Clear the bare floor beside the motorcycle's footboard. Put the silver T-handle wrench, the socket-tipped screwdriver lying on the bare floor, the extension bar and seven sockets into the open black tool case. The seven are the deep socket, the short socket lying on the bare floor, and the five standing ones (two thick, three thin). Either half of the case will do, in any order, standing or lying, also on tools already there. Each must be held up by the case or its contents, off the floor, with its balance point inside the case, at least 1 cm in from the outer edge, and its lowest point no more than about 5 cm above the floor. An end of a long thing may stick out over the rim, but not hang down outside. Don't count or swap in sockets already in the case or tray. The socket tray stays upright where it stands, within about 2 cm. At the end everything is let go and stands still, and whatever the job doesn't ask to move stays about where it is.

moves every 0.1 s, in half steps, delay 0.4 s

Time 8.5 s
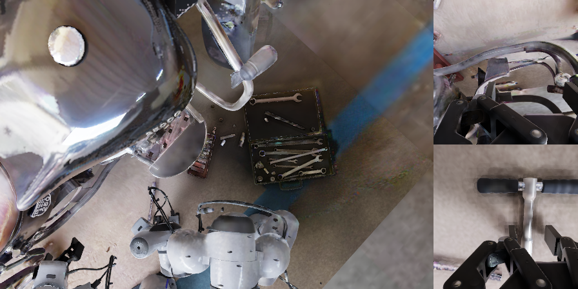C584 R446858191509600501508500400044e511702199 L380763193476588540415500448089e470719073

R501500507
R501500507
R502500506
R501500504
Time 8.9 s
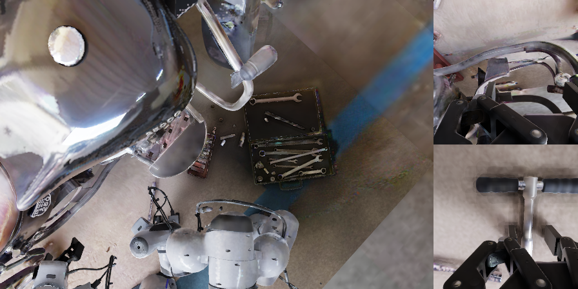C584 R446859191509600501508500400044e510703200 L380763193476588540415500448089e470719073

R501500504
R501500504
R501500504
R501500504500500500460
R501500504500500500460
R501500504500500500460
R504494502500500500469
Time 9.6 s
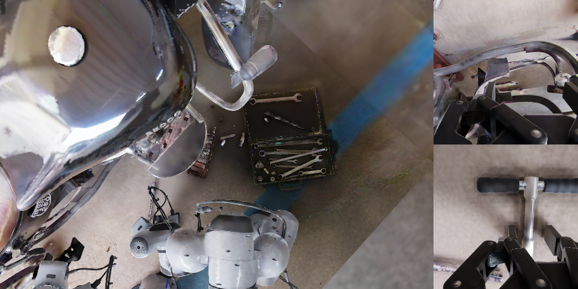C584 R446859191509600501508500400044e510703200 L380763193476588540415500448089e470719073

R505496504500500500478
R507496502499500498485
R507496502499500498485
R506496501499500498485
